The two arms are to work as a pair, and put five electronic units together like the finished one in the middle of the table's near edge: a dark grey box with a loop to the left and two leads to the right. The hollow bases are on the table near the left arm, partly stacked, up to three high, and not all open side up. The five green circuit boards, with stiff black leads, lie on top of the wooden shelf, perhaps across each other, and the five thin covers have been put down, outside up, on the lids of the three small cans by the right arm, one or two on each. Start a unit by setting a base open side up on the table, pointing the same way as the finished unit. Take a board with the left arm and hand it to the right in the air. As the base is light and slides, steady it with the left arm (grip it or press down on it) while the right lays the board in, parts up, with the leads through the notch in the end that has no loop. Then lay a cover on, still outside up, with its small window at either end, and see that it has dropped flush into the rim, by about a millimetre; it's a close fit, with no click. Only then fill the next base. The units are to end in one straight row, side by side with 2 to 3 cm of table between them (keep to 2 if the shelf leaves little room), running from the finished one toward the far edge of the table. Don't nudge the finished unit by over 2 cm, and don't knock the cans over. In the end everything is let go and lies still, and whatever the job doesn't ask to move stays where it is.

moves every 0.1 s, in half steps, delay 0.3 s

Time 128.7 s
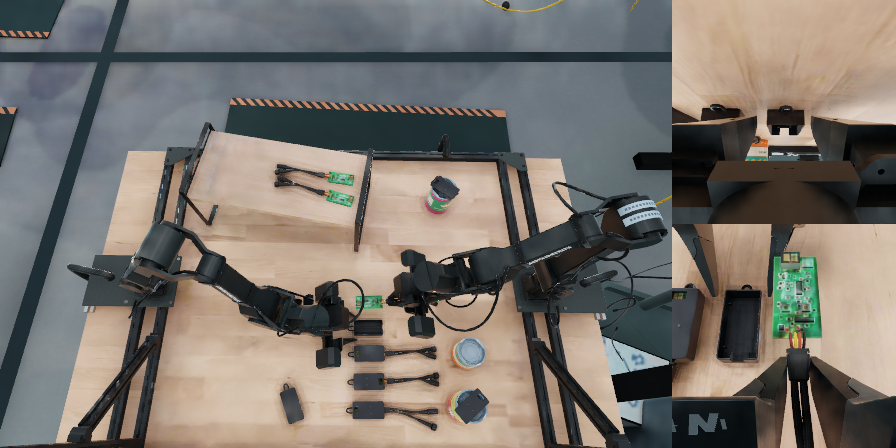C565 R536739313436576496495502600012 L518752301578562504495501600042

L498502502500500502466
L498502500500500500466
hold
hold
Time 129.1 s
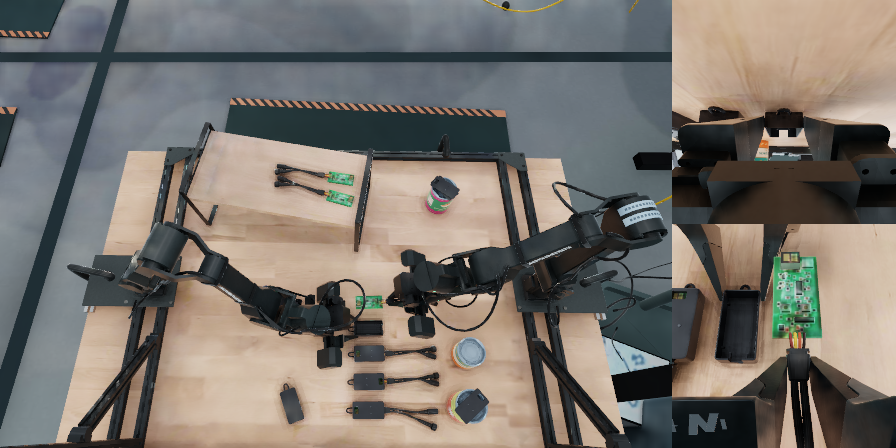C565 R536739313436576496495502600012 L518752301578562503495501600035

hold
hold
hold
hold
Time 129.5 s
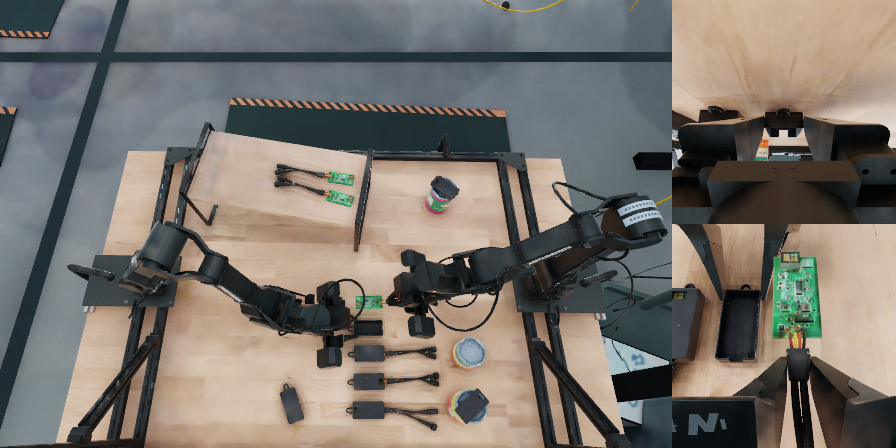C565 R536739313436576496495502600012 L518752301579562503495501600035

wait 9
R499512478
R500524456502502498490
R499528446
R499528446502502498490
R500526462
R499522480
R500524494
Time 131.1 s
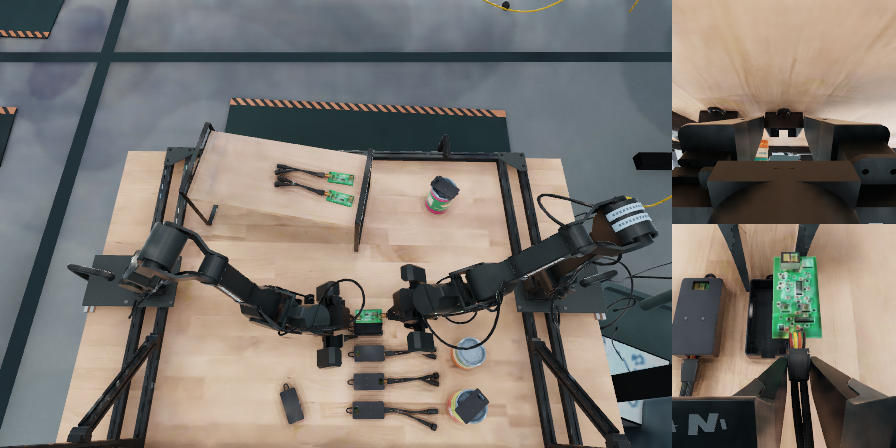C565 R536743305436577497496501600012 L518752301579562503495501600035

R500524498
R500514502
R500504502
hold
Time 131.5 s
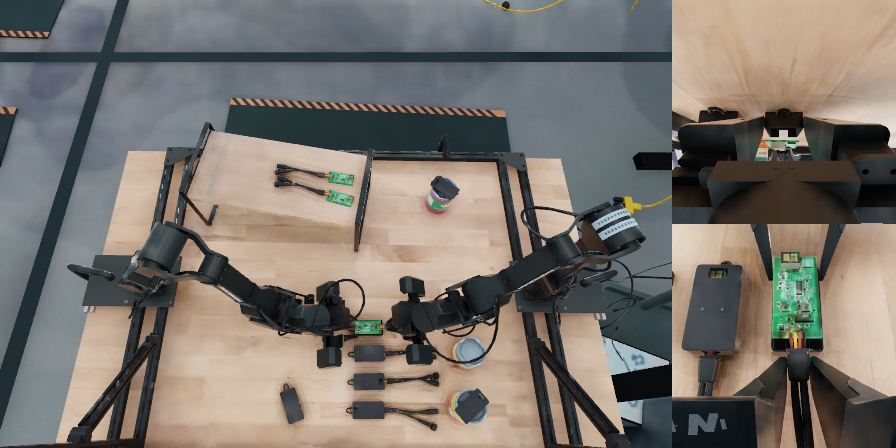C565 R536748301437577497496500600012 L518752301579562503495501600035

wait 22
R502502498502502500490
R504502500
R502508500
R500510502
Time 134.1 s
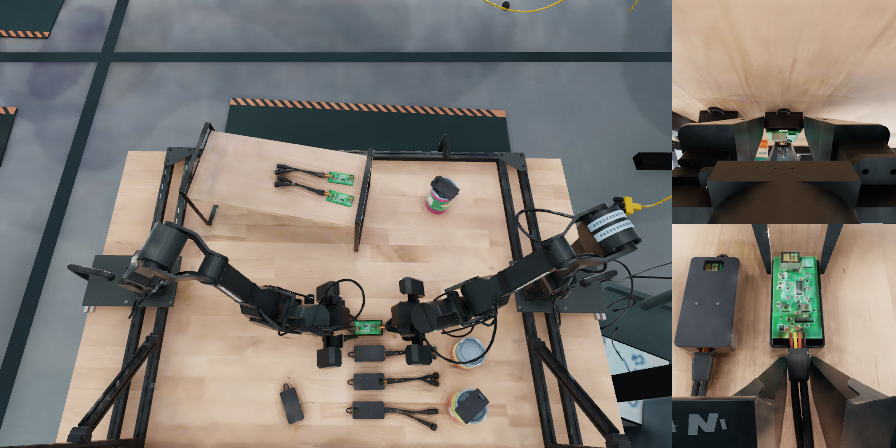C565 R536749301436577498496500600012 L518752301579562503495501600035

R500510502
R502510500
R500510500
R500510500
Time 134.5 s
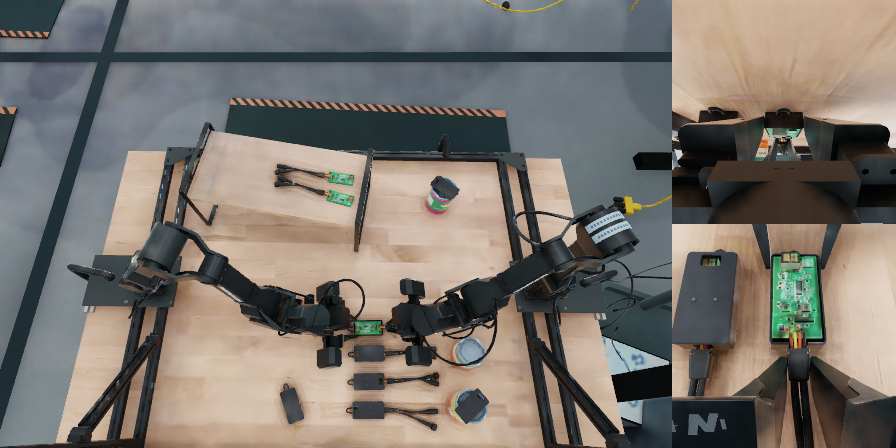C565 R536750301436577499497499600012 L518752301579562503495501600035

R500510502
R500510500
R500500500
R500500500
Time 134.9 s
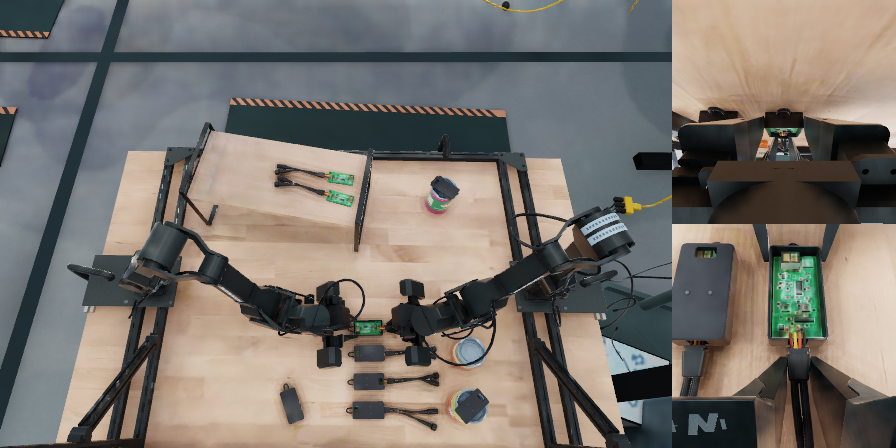C565 R537752301436577499497499600012 L518752301579562503495501600035

hold
hold
hold
R500502500500500500517
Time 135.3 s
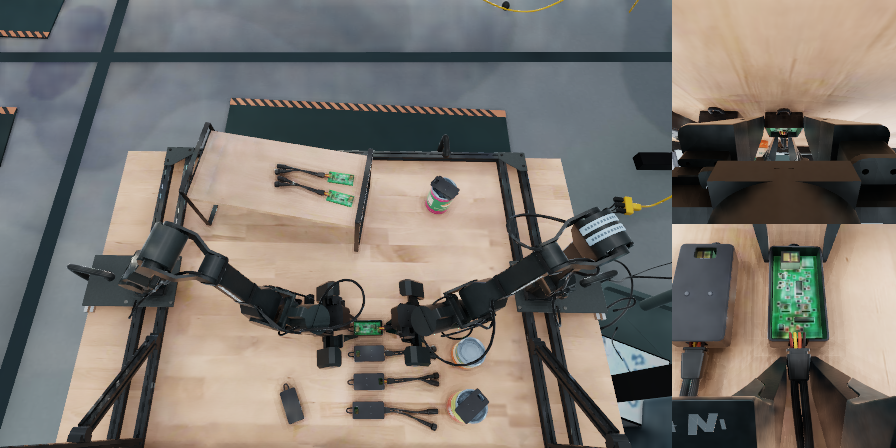C565 R536752301436577499497499600012 L518752301579562503495501600035

R500502500500500500517
R500500500500500500514
hold
hold
hold
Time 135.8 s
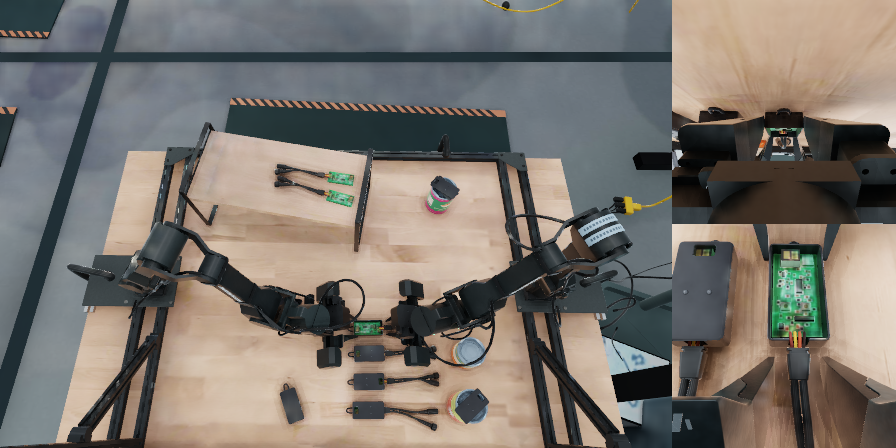C565 R536753301436577499497499600026 L518752301579562503495501600035

hold
R508476498 L500500498500500500515
R514450499 L500500502500500500515
R538432472502488492518 L486478499500500502514
R557428447507476482518 L472456500
R572432426509466474511 L434456506500508506508
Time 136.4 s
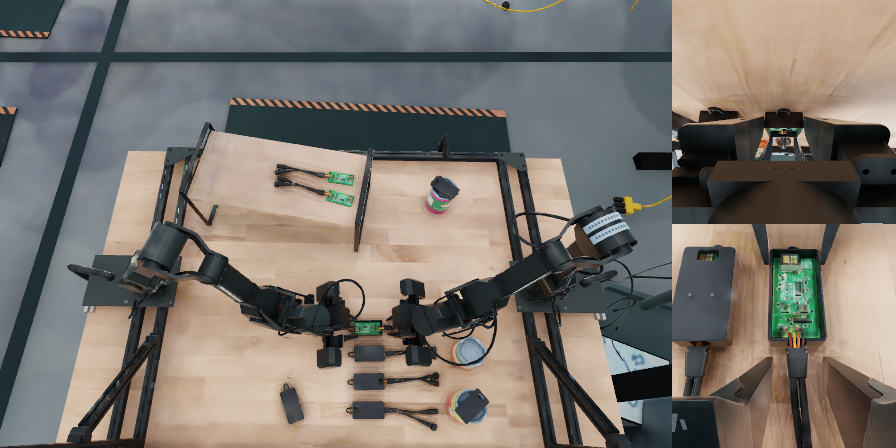C565 R537750301436577499497499600027 L518752301578562503495501600041

R577440418509462472500 L401466519501514510507
R579444414512460471500 L385480524501520516500
R581446412512460471500 L382486526503520516500
R579452414512460471500 L395490522501518514500
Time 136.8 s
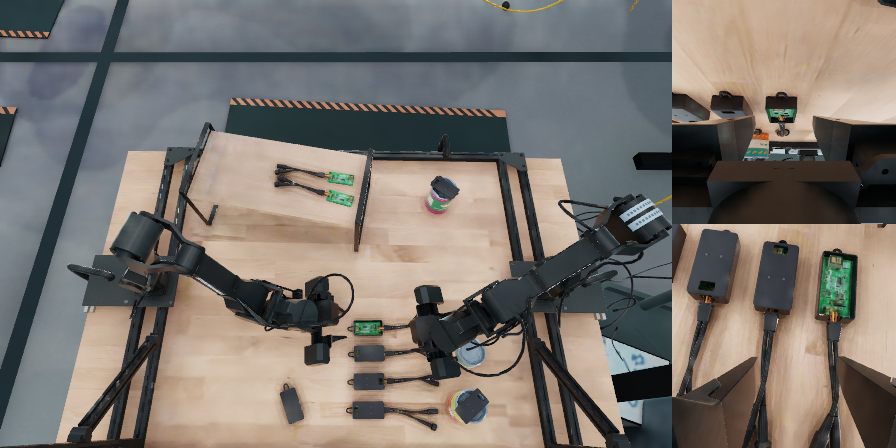C565 R546738293445583494484496599044 L512746302577563503496501600052

R581462414512460471500 L409492519501516512500
R570478424509466472500 L435492515502512508500
R560490433507470476500 L451496509500510508500
R543498454505478484500 L478494505
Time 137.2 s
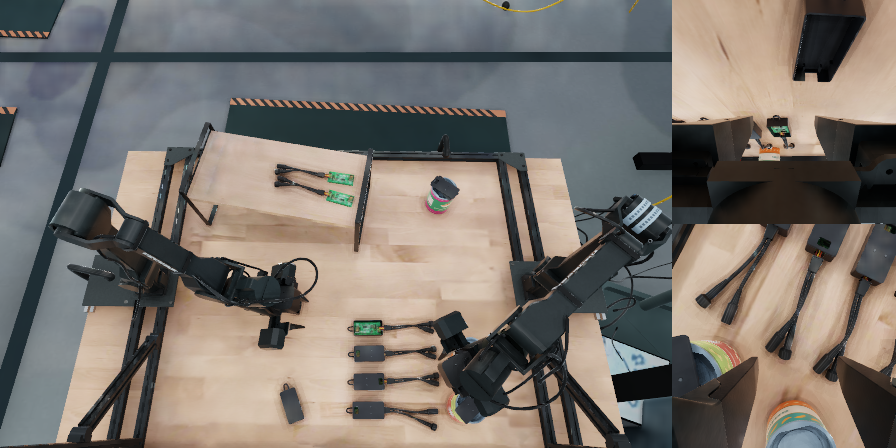C565 R564726273469594489453495588044 L487742307569572493510500599055

R532498466505484490500 L494498502
R515500483502492494500
R504500494 L502496500
hold
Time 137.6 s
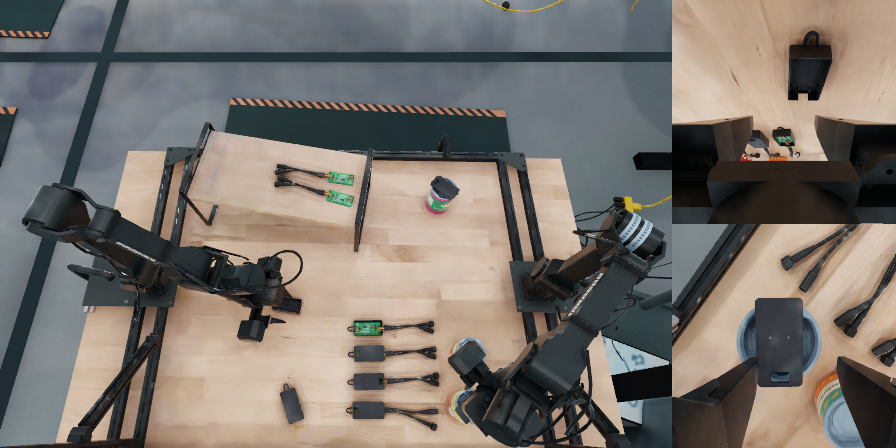C565 R575724262485598489437499577044 L478741309565575488516501599055

hold
hold
hold
hold
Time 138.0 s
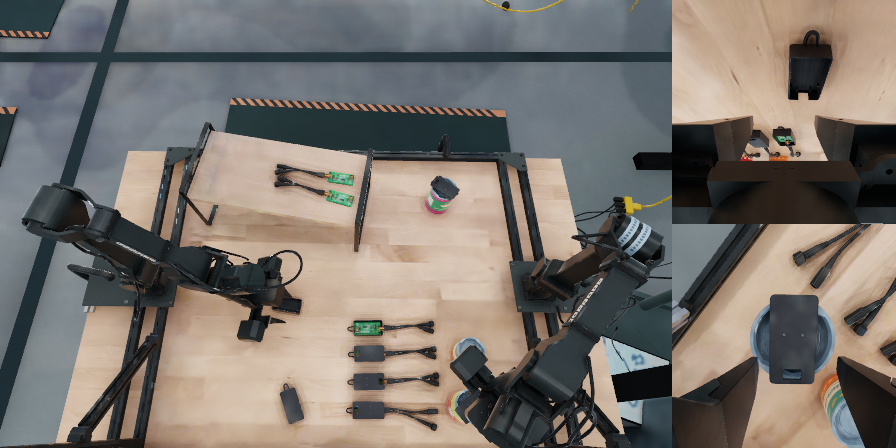C565 R576724261487599489435500576044 L478741309565575488516501599055

hold
R500516496500504500500 L487512513
R500532496500506500500 L474524531502502498500
R500534498 L468542534
R500528500 L473546527
R500524500 L485542513
R500524500 L494538506
R500514500 L500520500500502502460
